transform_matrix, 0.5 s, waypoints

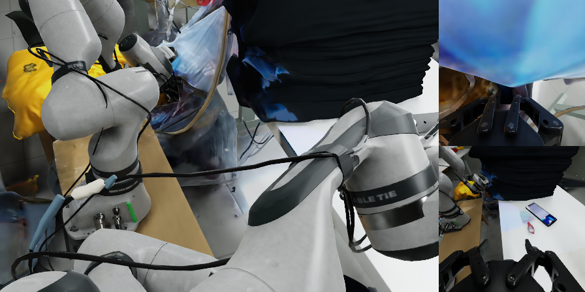R 400 -166 870, 15 69 -70, 98 -21 0, 89. L 292 764 459, 46 29 -84, 79 -56 24, 33. Camera -49 -618 1465, 26 70 -67, 94 -35 0
right matrix: 0.148 0.977 0.153 0.400 0.689 -0.213 0.693 -0.166 0.710 0.003 -0.704 0.870; gripper: 0.089
left matrix: 0.399 0.794 0.459 0.292 0.780 -0.557 0.286 0.764 0.482 0.244 -0.841 0.459; gripper: 0.033

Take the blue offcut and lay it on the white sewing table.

right matrix: 0.147 0.977 0.152 0.401 0.689 -0.211 0.694 -0.166 0.710 0.003 -0.704 0.871
left matrix: 0.460 0.756 0.466 0.276 0.749 -0.612 0.253 0.745 0.477 0.233 -0.848 0.486; gripper: 0.000
